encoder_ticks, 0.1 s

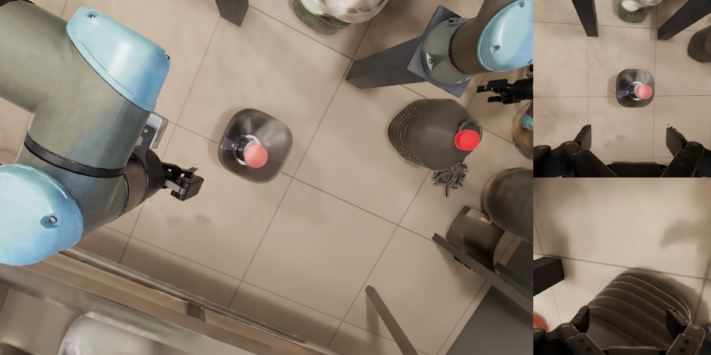R joints 5 -5 90 -149 -106 98, 99 -727 243, -32 39 -87, -3 -92 -40, 88. L joints 267 -95 101 -96 -84 -3, -461 170 988, 0 -12 -99, 0 -99 12, 87. Camera -314 85 1531, -18 -14 -97, 43 -90 5
2108,1987,3076,348,838,3162,88,5080,966,3192,960,1094,2017,87

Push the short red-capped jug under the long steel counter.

2115,2058,3006,327,780,3305,88,5080,966,3192,960,1094,2017,87
